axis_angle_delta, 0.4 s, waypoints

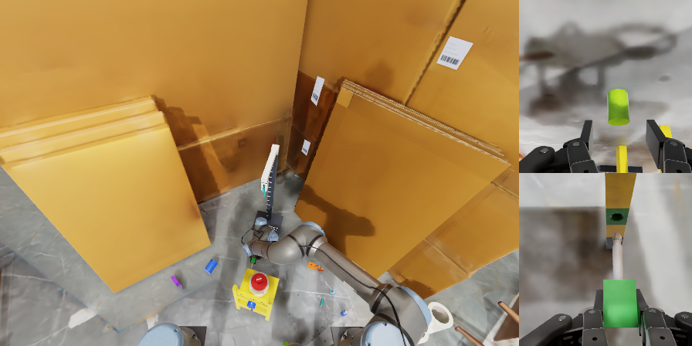R 538 68 82, -50 16 -85, 30 95 0, 27. L 50 -131 65, 70 4 -71, -6 100 0, 49. Camera -73 52 1576, 70 -1 -72, 0 -100 2

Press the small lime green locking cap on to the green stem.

right position: 0.0 0.0 0.0; gripper: 0.0
left position: 4.1 0.5 -4.3; rotation: 0.38 -0.15 -0.91 0.7; gripper: 4.9
